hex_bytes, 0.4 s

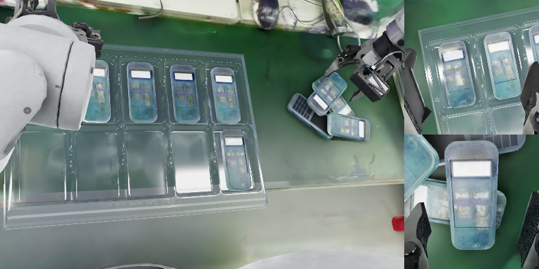R 540 627 384, -24 94 -25, -74 -1 67, 75. L -31 498 317, 4 73 68, 100 0 -6, 77. Camera 704, 31 89 33, 94 -33 0

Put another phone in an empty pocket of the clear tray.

70E7DA8CE8065A27E65F38008008008008008005F0
